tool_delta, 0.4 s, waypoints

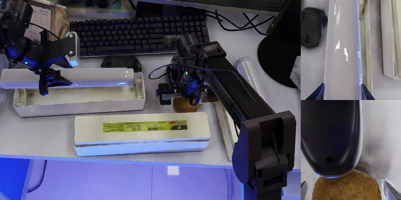R 163 813 462, -1 99 12, 99 -1 12, 85. L -147 717 471, 60 79 10, 12 3 -99, 41. Camera 848, 7 87 49, 100 -8 0

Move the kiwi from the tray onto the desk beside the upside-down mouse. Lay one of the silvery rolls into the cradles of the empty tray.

R502500471500500500501 L500506501497502499459
